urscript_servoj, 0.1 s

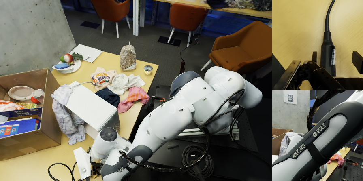R joints 53 51 -15 -96 56 168 130, 614 438 90, 34 30 -89, 68 -73 1, 67. Camera 344 528 980, 13 -59 -79, -98 -22 0
servoj([0.9203, 0.8965, -0.2695, -1.6783, 0.9767, 2.9314, 2.2670])
rq_move(64)

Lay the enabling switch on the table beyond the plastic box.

servoj([0.9160, 0.9025, -0.2681, -1.6710, 0.9759, 2.9306, 2.2665])
rq_move(65)
